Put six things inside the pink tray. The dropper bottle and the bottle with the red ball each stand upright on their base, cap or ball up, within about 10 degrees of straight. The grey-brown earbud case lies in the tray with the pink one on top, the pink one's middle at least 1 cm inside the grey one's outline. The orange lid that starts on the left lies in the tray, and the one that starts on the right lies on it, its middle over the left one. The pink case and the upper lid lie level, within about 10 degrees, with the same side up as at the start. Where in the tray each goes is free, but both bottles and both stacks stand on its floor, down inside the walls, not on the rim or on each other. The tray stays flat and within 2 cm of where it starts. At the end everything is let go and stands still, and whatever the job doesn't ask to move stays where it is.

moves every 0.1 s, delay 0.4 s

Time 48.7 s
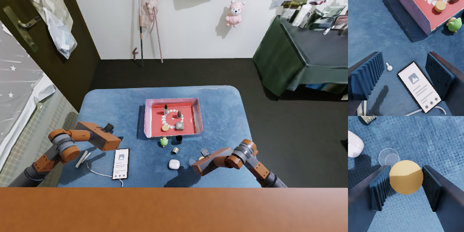C557 R530697319484593532589500546037e605650252 L433679337527586543585500447053e368644248 E500557

R457501546
R457501546e454481532
R459503545e455478529
R459505541
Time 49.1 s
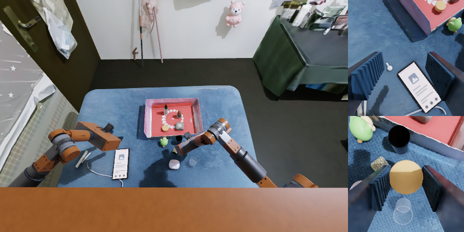C557 R513698339483593532589500546037e586646269 L433679337527586543585500447053e368644248 E500557

R469511532
R477515524
R487516513
R496515505
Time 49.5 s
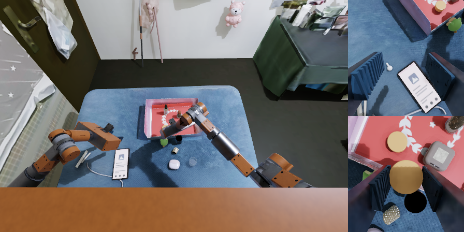C557 R495701359483593532589500546037e568638282 L433679337527586543585500447053e368644248 E500557

R498511501
R500508499
R500504500
hold
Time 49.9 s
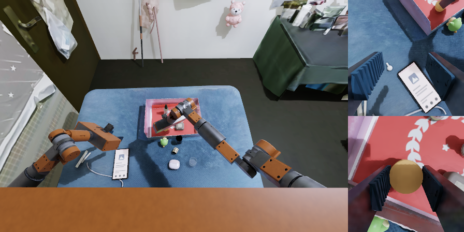C557 R489708365483593532589500546037e559631288 L433679337527586543585500447053e368644248 E500557

hold
hold
R500500500500500501517
R500499500500500501517
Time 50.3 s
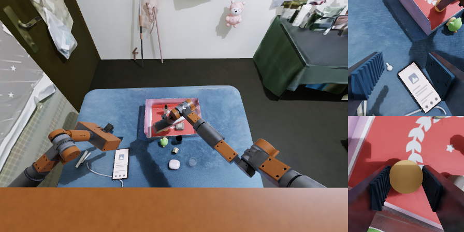C557 R489709366483593533589500546037e558631288 L433679337527586543585500447053e368644248 E500557

R500500499500500500513
hold
hold
hold
R500486498
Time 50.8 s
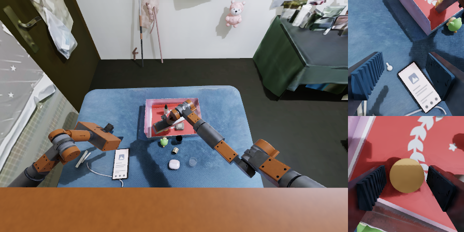C557 R489709366483593533588500547053e558631288 L433679337527586543585500447053e368644248 E500557

R501473497
R506471476500506501506
R512472454500512501506
R514483441500518500514
R514493436500524500511
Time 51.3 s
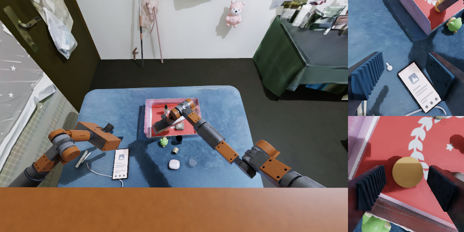C557 R488704364483593532588500547053e560633285 L433679337527586543585500447053e368644248 E500557

R513496434500525501509
R514498433500524501506
R511502442500519500500e492512446
R509505451499514500500e494508453
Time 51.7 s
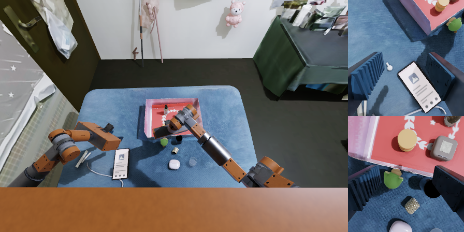C557 R496695342493593536598499520070e563642271 L433679337527586543585500447053e368644248 E500557

R505508469499507501500
R501512486
R501507495
R501502498
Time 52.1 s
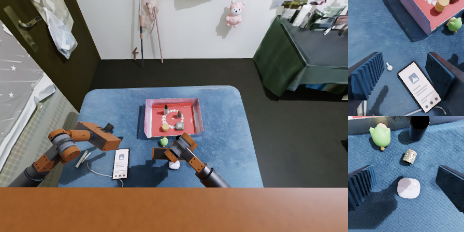C557 R501695317505593537599499489075e561648251 L433679337527586543585500447053e368644248 E500557

hold
hold
R500511500
R500522500
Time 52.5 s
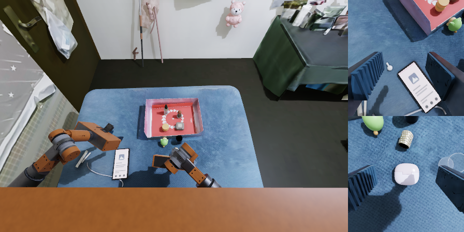C557 R501698313504593537599500488075e562649245 L433679337527586543585500447053e368644248 E500557

R501526499
R501526499500501499500
R501521499
R500517499
R500512499
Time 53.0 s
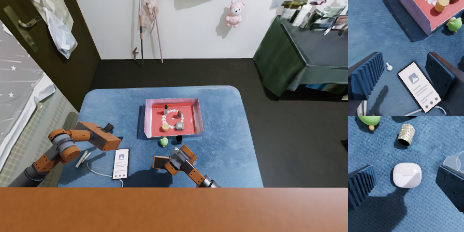C557 R501705314504593537599500488075e562649244 L433679337527586543585500447053e368644248 E500557

R501507499
R500503500500500500460
R500501500500500500460
R500501500500500500460
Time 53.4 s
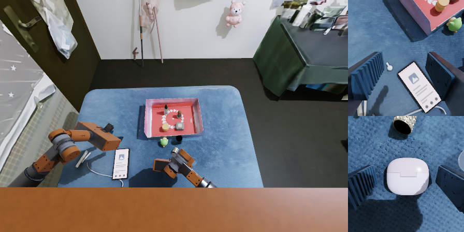C557 R501712314505593537599500487075e563649244 L433679337527586543585500447053e368644248 E500557

R500501500500500500460
R500500500500500500460
R500500500500500500460
R500489500
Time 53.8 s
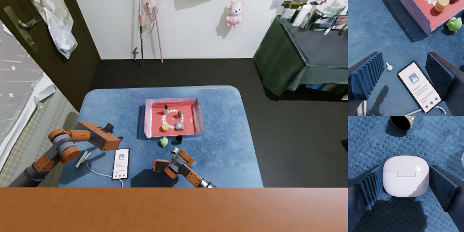C557 R501713314505593537599500487053e563649244 L433679337527586543585500447053e368644248 E500557

R500477500
R502469519
R505465537500499500490
R507475552501497500490
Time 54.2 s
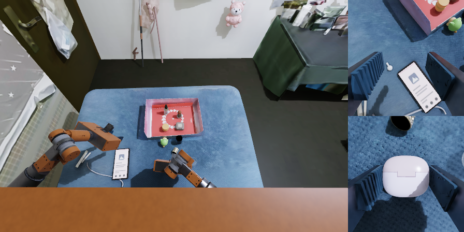C557 R502712313506593536599499487053e563649245 L433679337527586543585500447053e368644248 E500557

R508488560501497501490
R510495563500498500490
R511497563500497500490
R510499562501497500490
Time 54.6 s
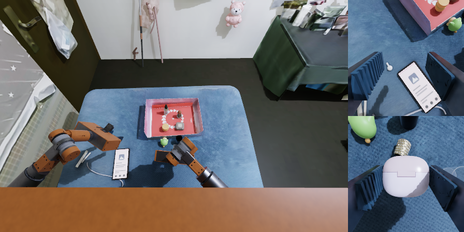C557 R503699326504593537599500490053e562647255 L433679337527586543585500447053e368644248 E500557

R510502559501498499490e496482536
R508508546500498500490e495484527
R505514534
R503515518
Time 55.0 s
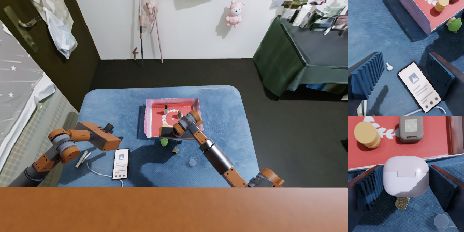C557 R507699353502593537600500494053e562641272 L433679337527586543585500447053e368644248 E500557

R501515507
R500512502
R501508500
R501504500
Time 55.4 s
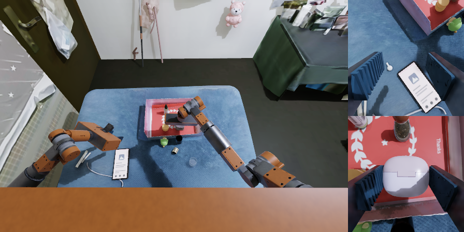C557 R511704368502593537600500495053e562636282 L433679337527586543585500447053e368644248 E500557

hold
hold
hold
R499500500500499499517
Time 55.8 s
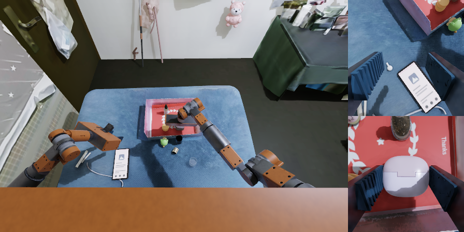C557 R510707369501593537600500496053e561635283 L433679337527586543585500447053e368644248 E500557

R500499500500499499517
R500500500500500500513
hold
hold
hold
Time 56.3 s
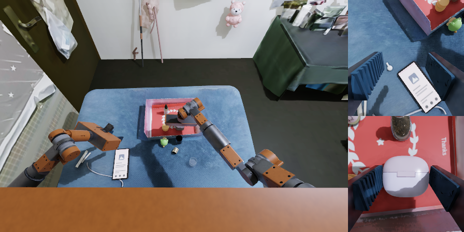C557 R510707369502593537600500496068e561635283 L433679337527586543585500447053e368644248 E500557

R501487500
R501473499
R516464491
R532458484
R548471477
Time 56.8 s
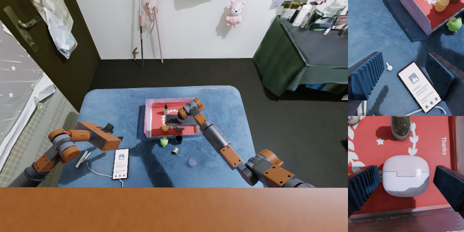C557 R511706368502593536600499496069e562636282 L433679337527586543585500447053e368644248 E500557

R556483472
R559490470
R561493470
R551494475
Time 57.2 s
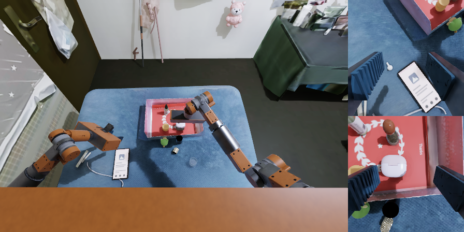C557 R522688362501593538600500497069e572640278 L433679337527586543585500447053e368644248 E500557

R542495480e527508476
R529497485e518506482
R519498489
R511499495
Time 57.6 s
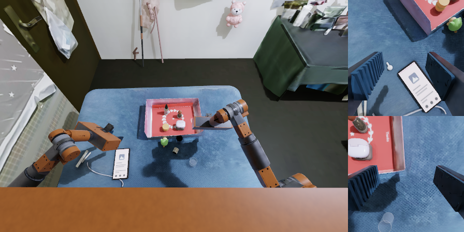C557 R547685350502593537600500496069e589647267 L433679337527586543585500447053e368644248 E500557

R503500499
hold
hold
hold
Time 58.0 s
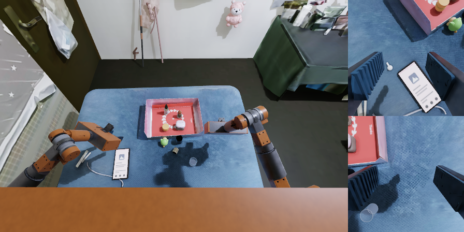C557 R556684345502593537600499496069e596649261 L433679337527586543585500447053e368644248 E500557

hold
hold
hold
hold
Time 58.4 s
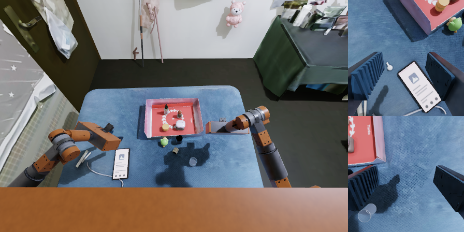C557 R556684345502593537600499496069e597649261 L433679337527586543585500447053e368644248 E500557

hold
hold
hold
hold
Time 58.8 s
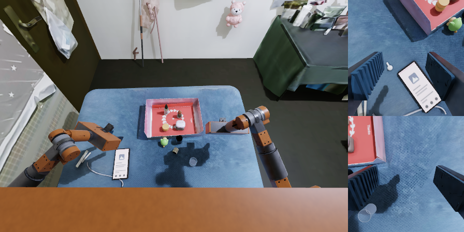C557 R556684345502593537600499496069e597649261 L433679337527586543585500447053e368644248 E500557

hold
hold
hold
hold
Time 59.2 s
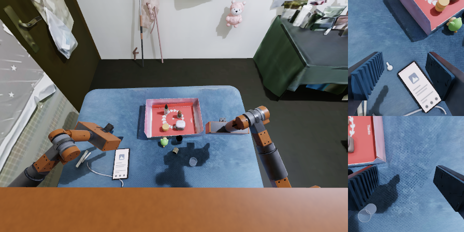C557 R556684345502593537600499496069e597649261 L433679337527586543585500447053e368644248 E500557

done
